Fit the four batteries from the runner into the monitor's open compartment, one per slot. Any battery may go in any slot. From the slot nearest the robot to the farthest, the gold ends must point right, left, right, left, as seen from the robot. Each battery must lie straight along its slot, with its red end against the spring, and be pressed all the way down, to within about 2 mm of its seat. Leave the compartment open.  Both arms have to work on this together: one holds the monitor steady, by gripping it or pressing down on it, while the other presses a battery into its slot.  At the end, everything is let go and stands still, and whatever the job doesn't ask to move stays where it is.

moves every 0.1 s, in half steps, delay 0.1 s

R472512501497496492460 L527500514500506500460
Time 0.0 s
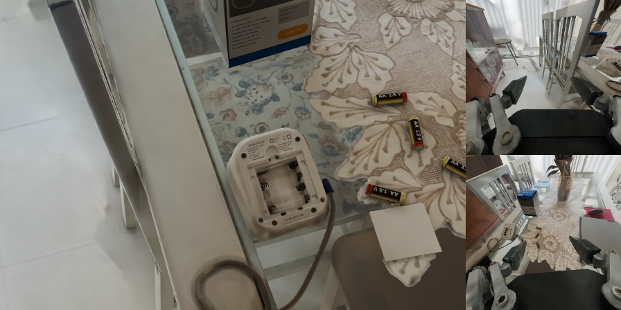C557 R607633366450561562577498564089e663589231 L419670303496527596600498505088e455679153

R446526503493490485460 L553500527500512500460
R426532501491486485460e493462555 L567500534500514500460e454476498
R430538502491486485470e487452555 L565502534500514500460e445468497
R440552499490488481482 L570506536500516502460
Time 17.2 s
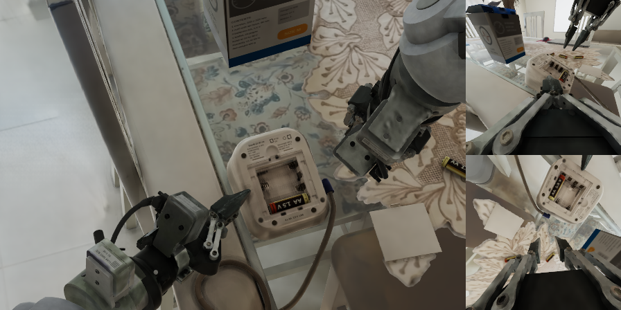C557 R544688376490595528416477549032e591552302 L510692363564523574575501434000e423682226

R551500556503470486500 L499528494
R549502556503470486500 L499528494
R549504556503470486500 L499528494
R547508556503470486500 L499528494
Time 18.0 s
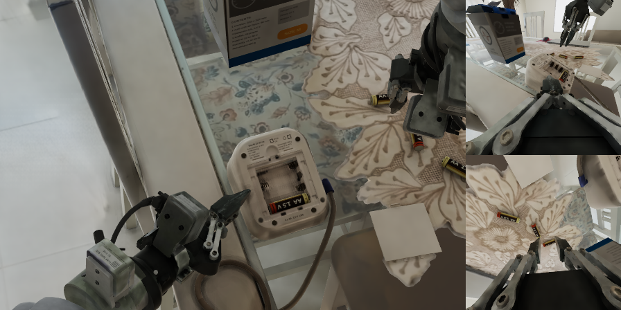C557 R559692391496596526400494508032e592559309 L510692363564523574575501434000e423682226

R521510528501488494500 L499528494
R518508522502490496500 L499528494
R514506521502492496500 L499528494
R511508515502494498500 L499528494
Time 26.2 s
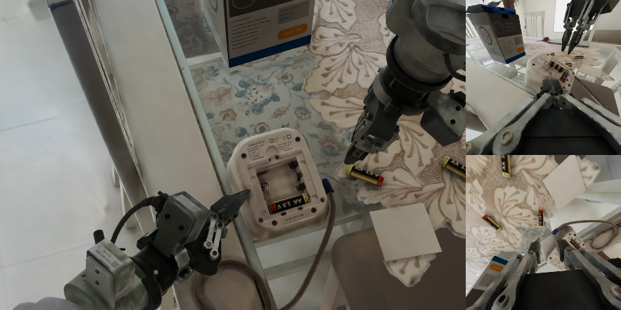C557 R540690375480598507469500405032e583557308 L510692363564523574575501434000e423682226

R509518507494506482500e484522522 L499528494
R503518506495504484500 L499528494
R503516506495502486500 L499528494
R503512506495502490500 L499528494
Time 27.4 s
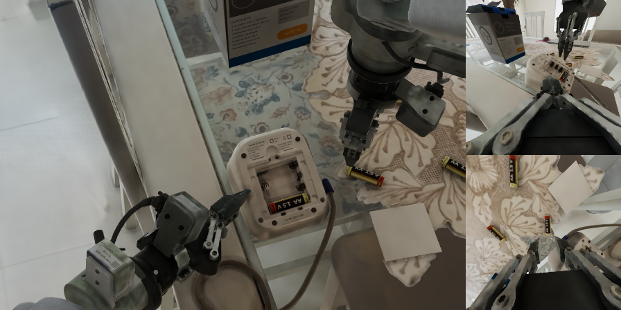C557 R543696377499600501463500407032e572563313 L510692363564523574575501434000e423682226

L499528494
L499528494
L499528494
L499528494
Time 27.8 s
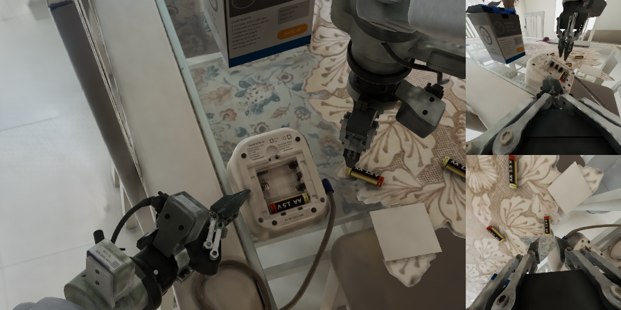C557 R543697377499600500463500407032e573564313 L510692363564523574575501434000e423682226

L499528494
R502514498500504500500 L499528494
R505524493 L499528494
R505528489498506500500 L499528494
R503524492 L499528494
R502514496 L499528494
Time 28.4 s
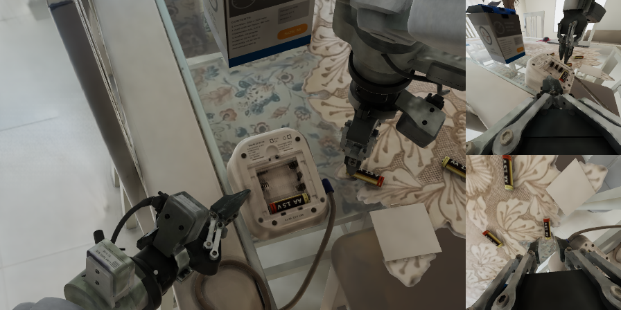C557 R544701376500600501459500409032e573565314 L510692363564523574575501434000e423682226

R500512496 L499528494
R498514498 L499528494
R498518498 L499528494
R498516498 L499528494
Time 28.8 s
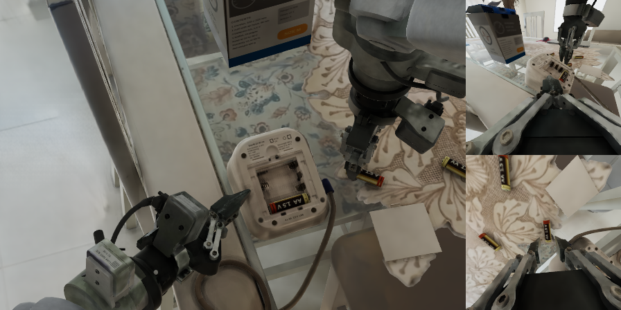C557 R544703376500600500459500409032e573566315 L510692363564523574575501434000e423682226

R498512498 L499528494
R498508500 L499528494
R498506500 L499528494
R498504500 L499528494
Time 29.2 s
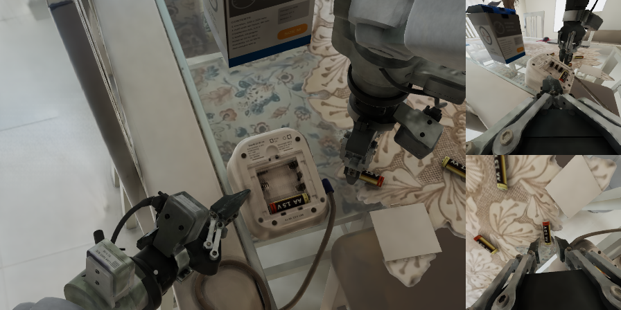C557 R544705375500600500459500409032e573567316 L510692363564523574575501434000e423682226

R498502500500502500468 L499528494
R496500500500502500468 L499528494
R498500500500500500477 L499528494
R498500502500500500488 L499528494
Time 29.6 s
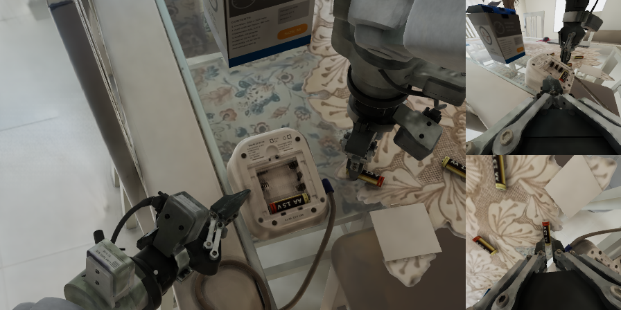C557 R544705375500600500459500409014e573567316 L510692363564523574575501434000e423682226

R498500502500500500488 L499528494
R500500502500500500488 L499528494
L499528494
L499528494
L499528494
L499528494
L499528494
L499528494
L499528494
L499528494
R500476500 L499528494
R500450500 L499528494
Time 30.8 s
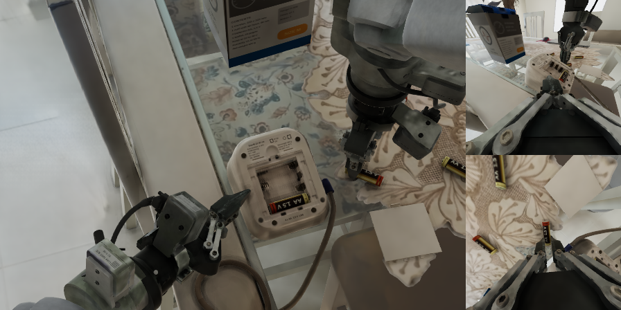C557 R544704375500600499459499409014e573566315 L510692363564523574575501434000e423682226

R494436501507488507490 L499528494
R492438497509474513490 L499528494
R484446483509470515490 L499528494
R476450480510472517490 L499528494
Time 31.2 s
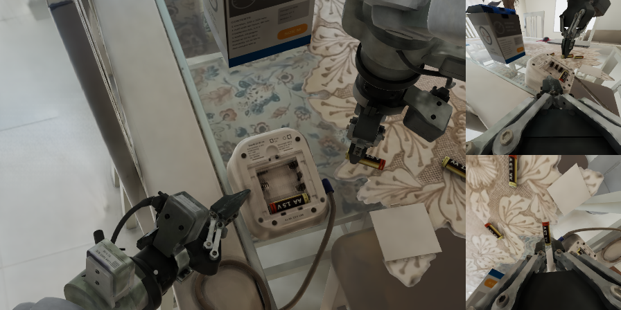C557 R542693375493600504473502404014e578559310 L510692363564523574575501434000e423682226

R465460471510470517490 L499528494
R459466468512470517490 L499528494
R455476464513470515490e550482477 L499528494
R454482462513470515490e551488483 L499528494
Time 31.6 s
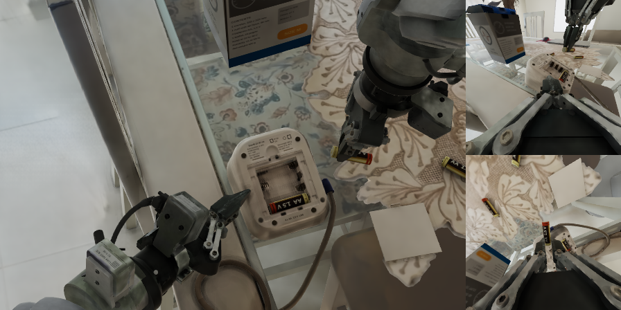C557 R534687369479597511496510401014e586553304 L510692363564523574575501434000e423682226

R446488459514470517490 L499528494
R448492461513470515490 L499528494
R450500462515470513490 L499528494
R455504466515474511490 L499528494
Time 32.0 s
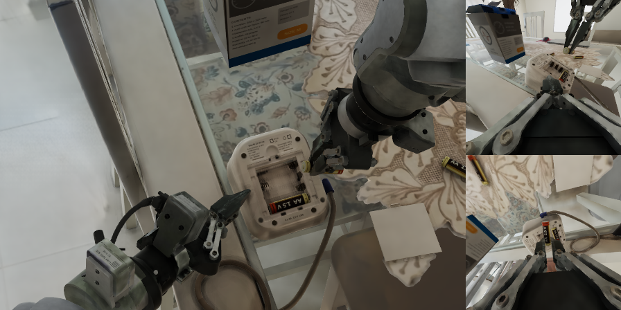C557 R525686364468594515514520403014e591552302 L510692363564523574575501434000e423682226

R469504473509484507490 L499528494
R474506480507486507490 L499528494
R475506488509486507490 L499528494
R476510484509488505490 L499528494
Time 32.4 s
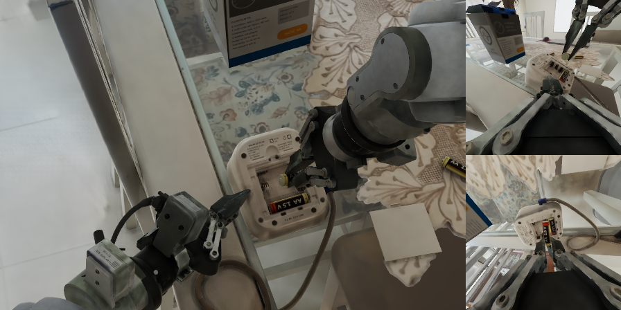C557 R520687361462591518524528407014e592552302 L510692363564523574575501434000e423682226

R481510486506490503490 L499528494
R485508485504492504490 L499528494
R487508491504492504490 L499528494
R489512493504492504490 L499528494
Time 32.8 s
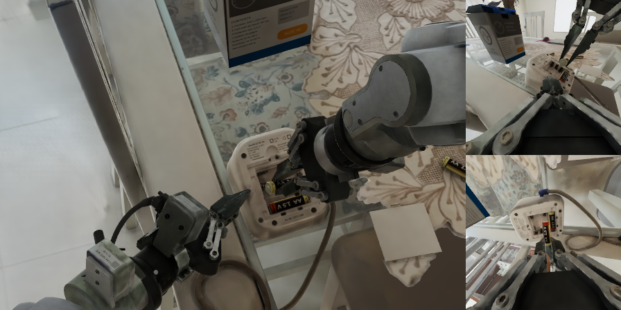C557 R516688359458589520529533410014e592553303 L510692363564523574575501434000e423682226

R489512495504492504490 L499528494
R489512493504494502490 L499528494
R495508494 L499528494
R497504494e509506505 L499528494
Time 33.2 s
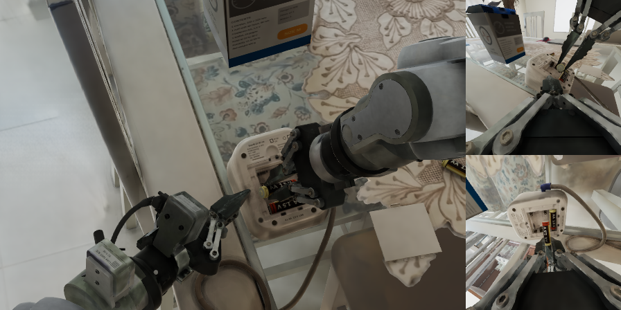C557 R515690359456587521532536412014e592554304 L510692363564523574575501434000e423682226

Re510506503 L499528494
R498500496 L499528494
L499528494
L499528494
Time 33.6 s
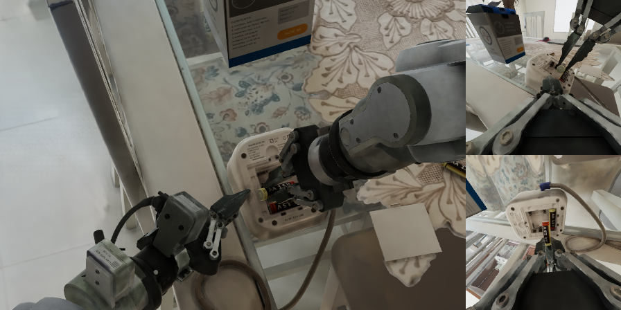C557 R515691359456588520532536412014e592555305 L510692363564523574575501434000e423682226

L499528494
L499528494
L499528494
R503510506 L499528494
R507520511500502498490 L499528494
R505516512 L499528494
R505512510 L499528494
R503514510 L499528494
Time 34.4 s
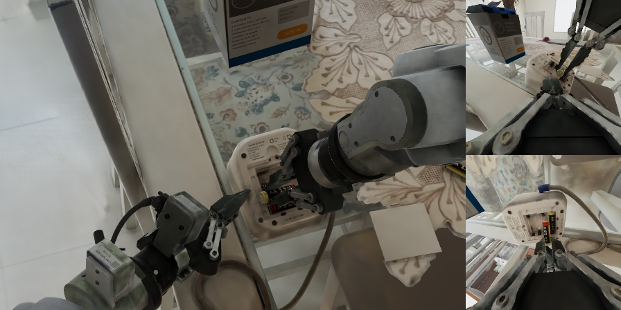C557 R515693360457588520531536412014e592556307 L510692363564523574575501434000e423682226

R507514509 L499528494
R511510509 L499528494
R513506511 L499528494
R515504509502502498490 L499528494
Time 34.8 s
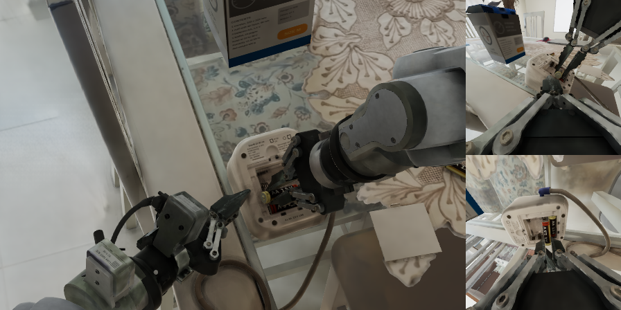C557 R516695361457588520532536412014e591557308 L510692363564523574575501434000e423682226

R511504507504502496490 L499528494
R509504505503502494490 L499528494
R507504505503504490490 L499528494
R505504506505506486490 L499528494
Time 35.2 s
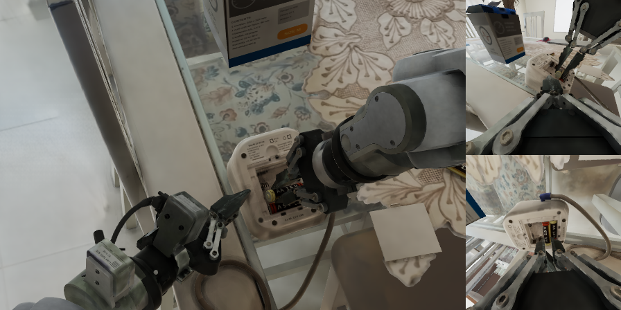C557 R518696362460589523531536412014e590557307 L510692363564523574575501434000e423682226

R502504504505506488490 L499528494
R502504504505504489490e492502503 L499528494
R504502504501502494490e504504504 L499528494
L499528494
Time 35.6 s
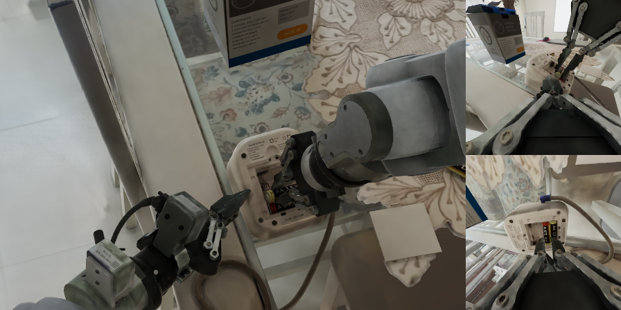C557 R517696362467591526532536412014e586556307 L510692363564523574575501434000e423682226

R502502504 L499528494
R502502504 L499528494
R504502504 L499528494
R504500504 L499528494
R502500504 L499528494
L499528494
L499528494
L499528494
L499528494
R502500502502500500514 L499528494
R502500500502500500505 L499528494
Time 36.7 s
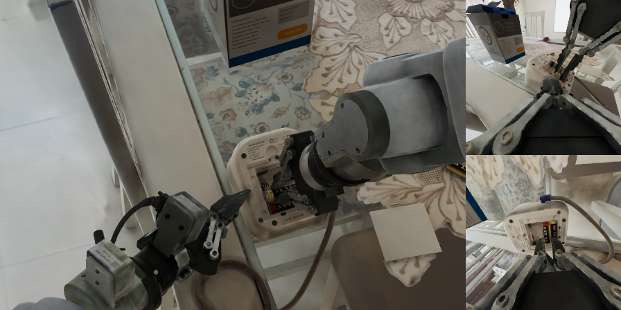C557 R517696362467591526531536412014e587556307 L510692363564523574575501434000e423682226

R502496498 L499528494
R497492490 L499528494
R495488488500500498500e516498497 L499528494
R495484488502502496500e514496495 L499528494
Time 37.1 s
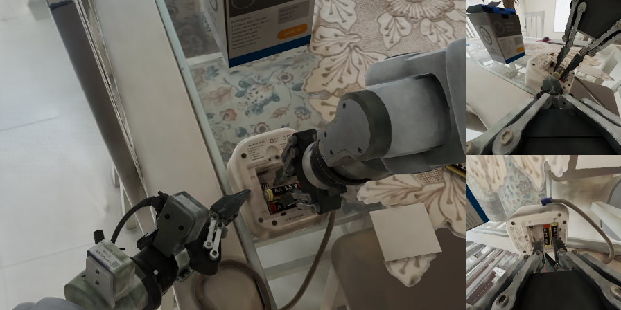C557 R520696363470592527531536412019e587556307 L510692363564523574575501434000e423682226

R487484487502500498491 L499528494
R487490491502500498491 L499528494
R489500495502498498493 L499528494
R488504497 L499528494
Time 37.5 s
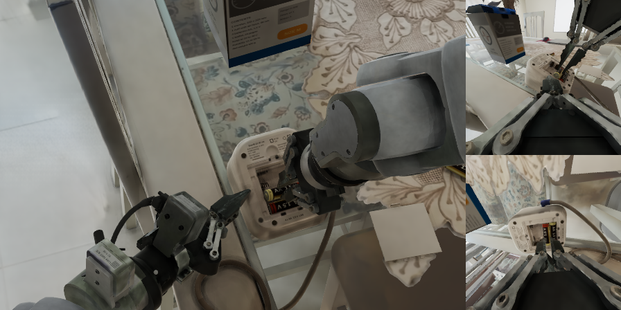C557 R519694362473592529531536412010e588556307 L510692363564523574575501434000e423682226

R488508499e509516513 L499528494
R488512501e512520517 L499528494
R488510499 L499528494
R488508497 L499528494
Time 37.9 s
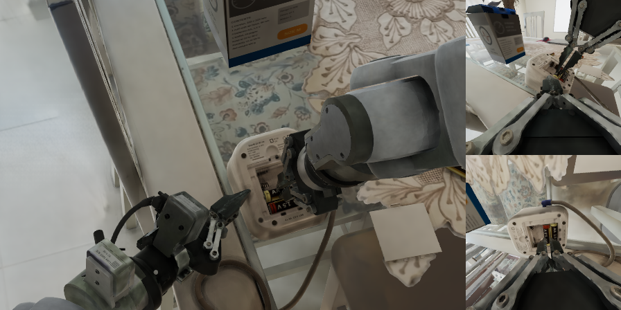C557 R519696363473592529531536412009e588557308 L510692363564523574575501434000e423682226

R490506497 L499528494
R490504497 L499528494
R490504497 L499528494
R490504497 L499528494
R490504497 L499528494
R490504497 L499528494
R490504497 L499528494
R490504497 L499528494
R491484489500498502524 L499528494
R494464480500498502524 L499528494
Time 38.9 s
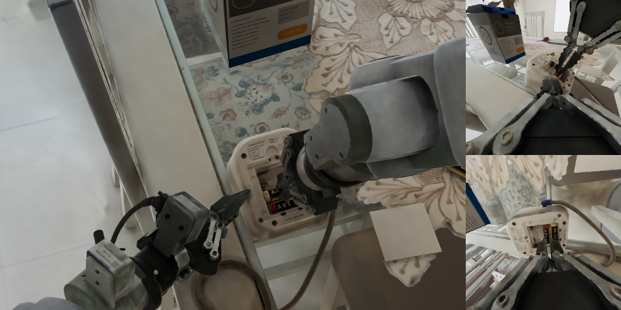C557 R519696363473592529531536412013e589557307 L510692363564523574575501434000e423682226

R521454488490510501519 L499528494
R543454504484524499507 L499528494
R558466525484530495500 L499528494
R563474526484530495500 L499528494
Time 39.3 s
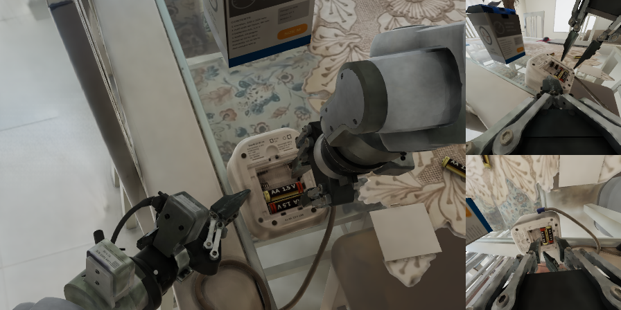C557 R527689361479595522520526405032e593554304 L510692363564523574575501434000e423682226

R565484530485530493500 L499528494
R565488532485530493500e492494497 L499528494
R563492530485530493500e484496499 L499528494
R569494534487530491500 L499528494
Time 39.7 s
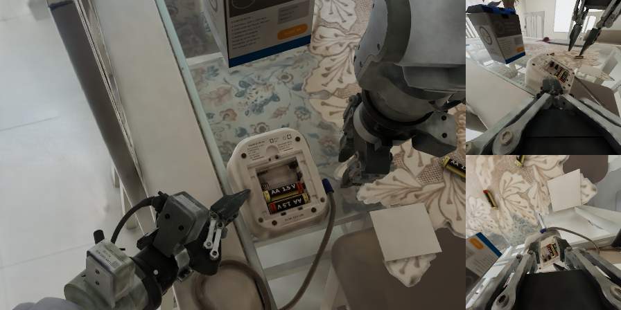C557 R541687366488598513499513401032e593553303 L510692363564523574575501434000e423682226

R540496522493518495500 L499528494
R538502521493518493500 L499528494
R552506519487524491500 L499528494
R565508530487530489500 L499528494
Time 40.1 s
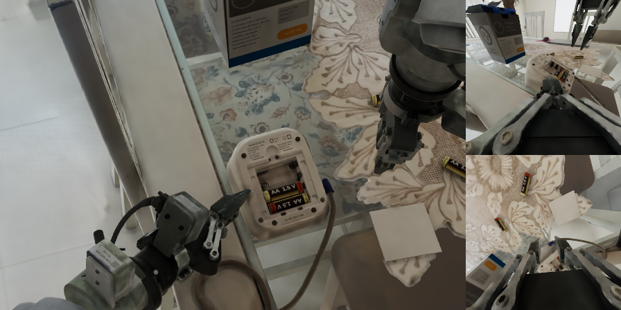C557 R551687370496600507484506402032e591554305 L510692363564523574575501434000e423682226

R567510532489532489500e453512518 L499528494
R538506521493518493500e455504508 L499528494
R544510522495516488500 L499528494
R546514520493522489500 L499528494
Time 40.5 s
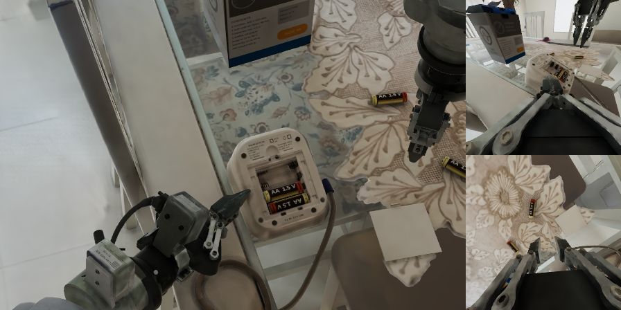C557 R562688374503600500467501406032e585557308 L510692363564523574575501434000e423682226

R538514519495518492500 L499528494
R528514516495514492500e465516515 L499528494
R525516512495514492500e457518514 L499528494
R529516513497512490500 L499528494
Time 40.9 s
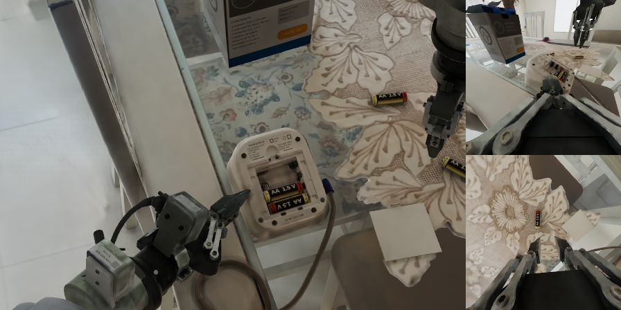C557 R569691377509600495455499411032e581561312 L510692363564523574575501434000e423682226

R525514510497510494500 L499528494
R515512509498508496500 L499528494
R509514505498506496500e475514508 L499528494
R504516504498506496500e471514509 L499528494
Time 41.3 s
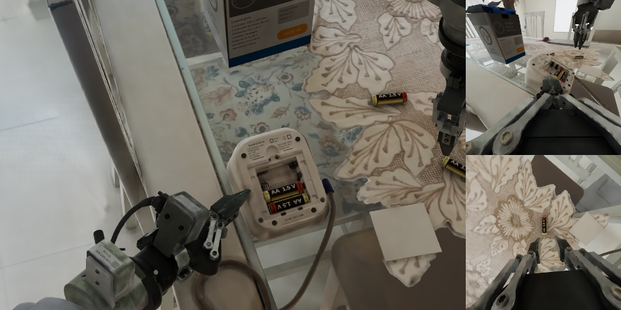C557 R573693379512599492448499414032e577564314 L510692363564523574575501434000e423682226

R506514503498504496500 L499528494
R504514504498506496500 L499528494
R502514502500506498500 L499528494
R498510500 L499528494
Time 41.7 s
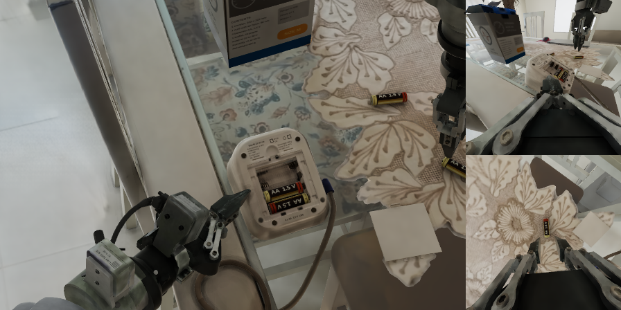C557 R574696380514599491444500417032e574566315 L510692363564523574575501434000e423682226

R498506500e484502499 L499528494
R498504498e484502499 L499528494
L499528494
R496502498 L499528494
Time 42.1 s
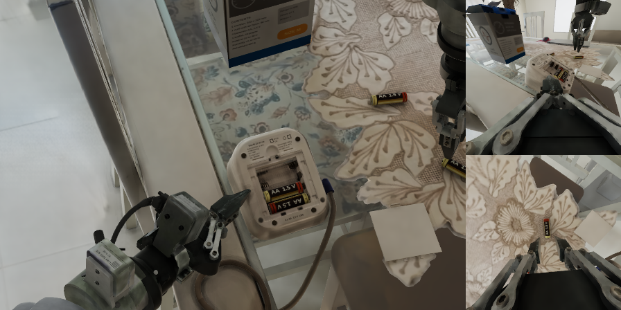C557 R575696380514599491444500417032e572567316 L510692363564523574575501434000e423682226

R494502499 L499528494
R496502498 L499528494
R496500498 L499528494
L499528494
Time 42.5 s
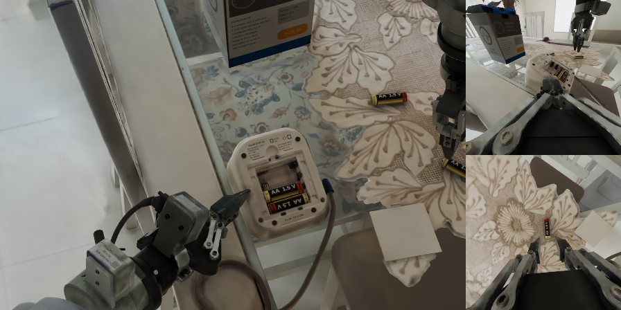C557 R574696379514599491444500417032e572567316 L510692363564523574575501434000e423682226

L499528494
L499528494
L499528494
R502514498500502500500 L499528494
R504526496500504500500 L499528494
R505530493498506498500 L499528494
R507526493 L499528494
R504514498 L499528494
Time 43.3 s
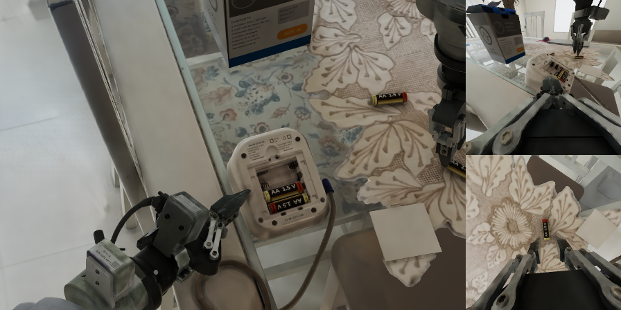C557 R575701379514598490442500418032e572569317 L510692363564523574575501434000e423682226

R502510500e488506501 L499528494
R502512502e486506503 L499528494
R508516501 L499528494
R506514501 L499528494
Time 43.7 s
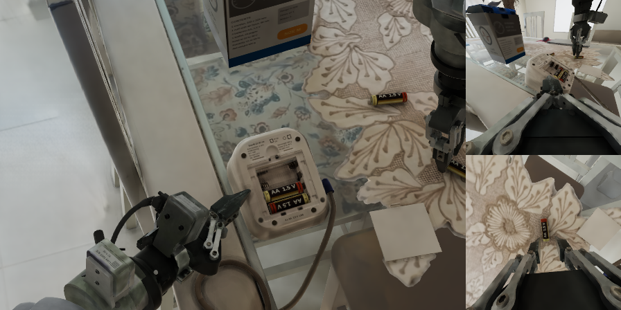C557 R574703378514599490442500418032e570570318 L510692363564523574575501434000e423682226

R504510502 L499528494
R504508502 L499528494
R502504502 L499528494
R502502502 L499528494
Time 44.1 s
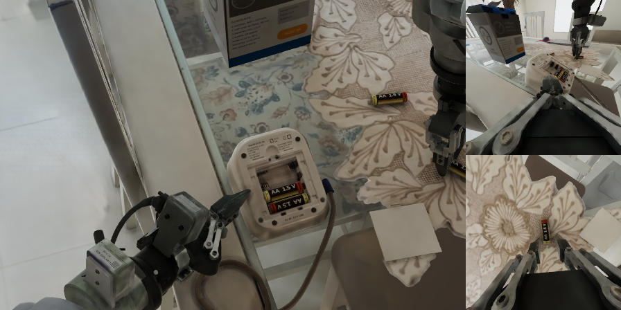C557 R575705378514598490442500418032e570571318 L510692363564523574575501434000e423682226

R502502502500500500468 L499528494
R502502502500502500468 L499528494
R502500502500502500477 L499528494
R504500502500500500488 L499528494
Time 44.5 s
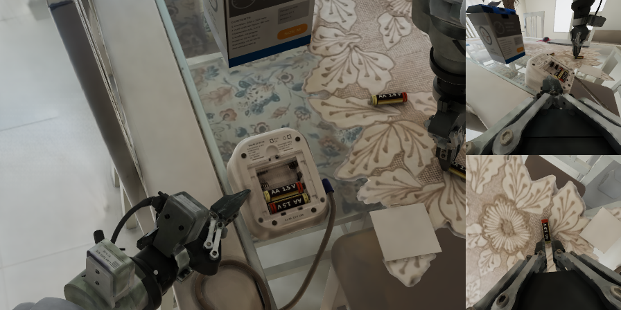C557 R575705378514598490442500419014e570571318 L510692363564523574575501434000e423682226

R504500502500500500488 L499528494
R502500502500500500488 L499528494
L499528494
L499528494
L499528494
L499528494
L499528494
L499528494
L499528494
L499528494
R500476500 L499528494
R500450500 L499528494
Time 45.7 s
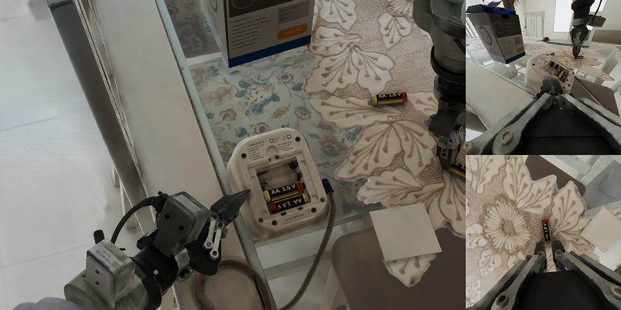C557 R575704378514598489442499419014e571570317 L510692363564523574575501434000e423682226

R496446502512512505490 L499528494
R492460503523524510490 L499528494
R491468491521528514490 L499528494
R485470489520528516490 L499528494
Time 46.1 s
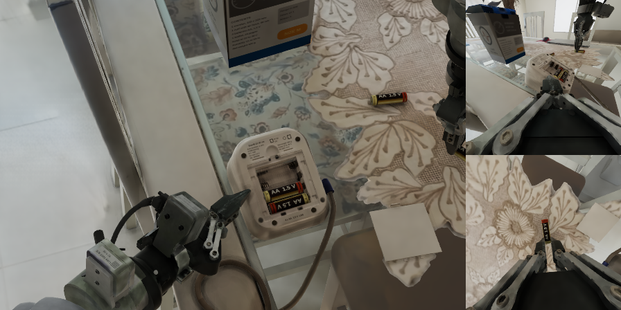C557 R574696379508600500431505428014e575562312 L510692363564523574575501434000e423682226

R481470490520530518490e522452458 L499528494
R479472488520530518490e518456458 L499528494
R481476488518530516490 L499528494
R475478486514530517490 L499528494
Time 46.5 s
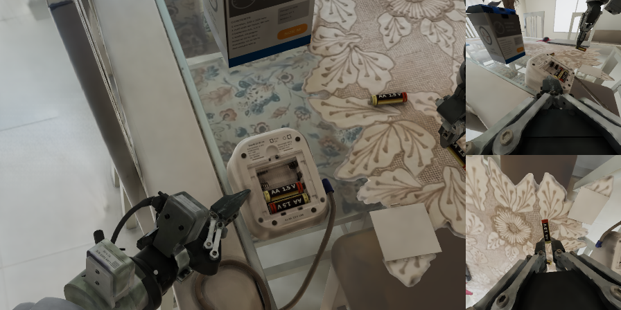C557 R570691379496599514416504445014e580553304 L510692363564523574575501434000e423682226

R475480486512532517490 L499528494
R473480488510532519490e539476470 L499528494
R473484486508532519490e546482476 L499528494
R465484485506534522490 L499528494
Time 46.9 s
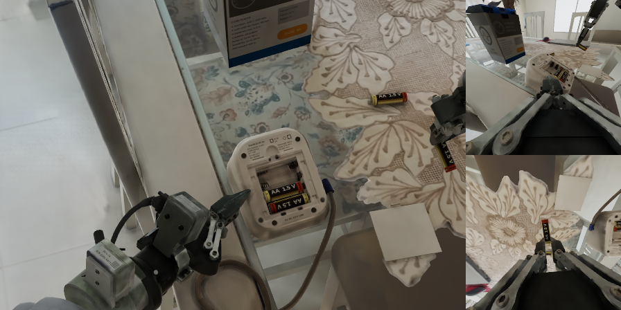C557 R564688377487596524405494471014e585548299 L510692363564523574575501434000e423682226

R460486484504534520490 L499528494
R463488485504532518490 L499528494
R463490485501532516490e531494487 L499528494
R463490485497534516490e535496491 L499528494
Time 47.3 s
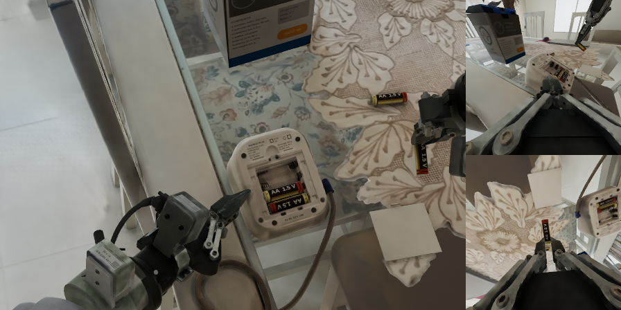C557 R559686375483594529401485492014e588547296 L510692363564523574575501434000e423682226

R454490484495534516490 L499528494
R457490486495534514490 L499528494
R457492486495534512490e506498495 L499528494
R459494488495536511490e512502499 L499528494
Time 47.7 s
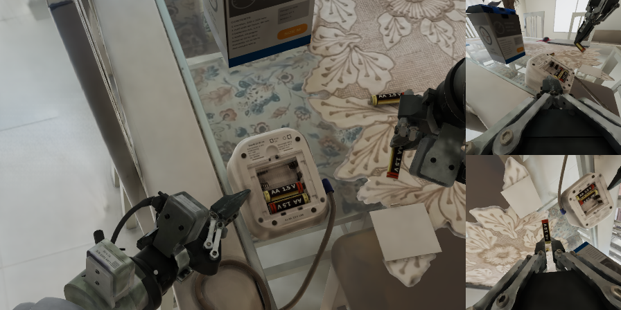C557 R551685373481593531405475519014e590546295 L510692363564523574575501434000e423682226

R455494486493536511490 L499528494
R454496484493534509490 L499528494
R457498486494534505490 L499528494
R458502484494536503490e497508510 L499528494
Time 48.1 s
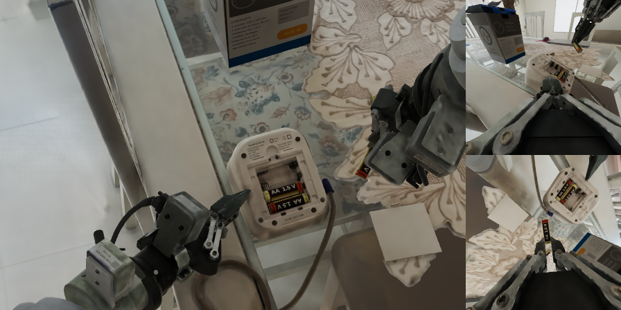C557 R544684372484593532416470546014e590546295 L510692363564523574575501434000e423682226

R458502484494536503490e503512516 L499528494
R452502484495536507490 L499528494
R453502488498536504490 L499528494
R457504488500536502490 L499528494
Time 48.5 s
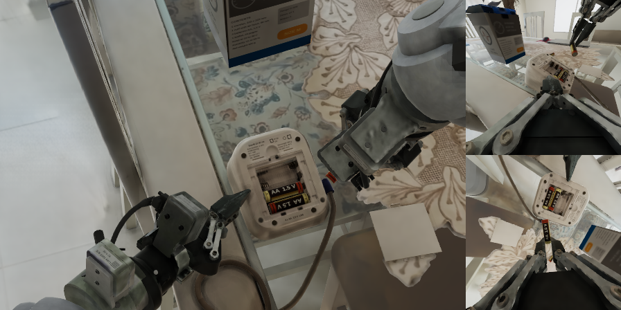C557 R537684370491594533433470568014e587548298 L510692363564523574575501434000e423682226

R457508488502536500490e486518523 L499528494
R461508490502532500490e493522529 L499528494
R465508487500520504490 L499528494
R473506492502516502490 L499528494
